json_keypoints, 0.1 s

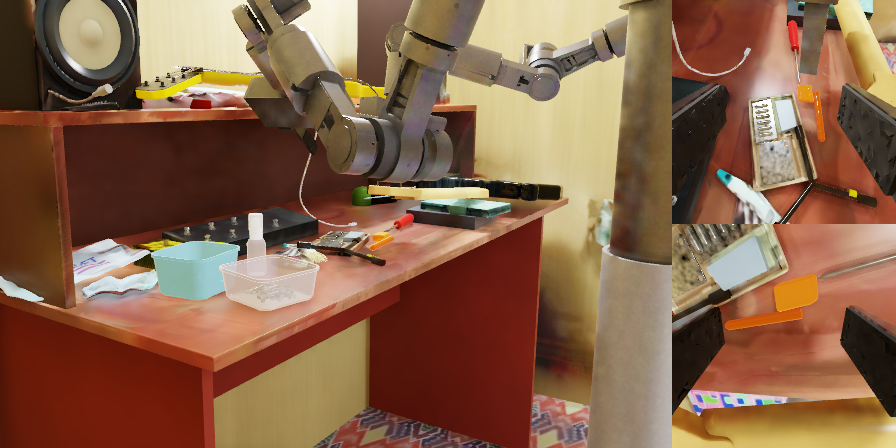R 527 -36 104, -3 22 -97, -6 -97 -22, 66. L 540 123 199, 15 -78 -61, -98 -19 -1, 63. Camera -222 1051 285, 62 -77 -19, -78 -63 0
{"right": {"points": [531.3, -62.3, 220.8, 530.0, 6.5, 113.4, 524.9, -77.5, 94.4]}, "left": {"points": [522.1, 216.7, 272.3, 499.4, 115.3, 199.0, 581.4, 131.1, 199.5]}}

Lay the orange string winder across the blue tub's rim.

{"right": {"points": [531.2, -56.8, 200.7, 525.6, 9.1, 91.7, 530.6, -75.0, 74.5]}, "left": {"points": [521.2, 213.4, 270.8, 498.1, 112.2, 197.6, 580.4, 128.2, 197.5]}}
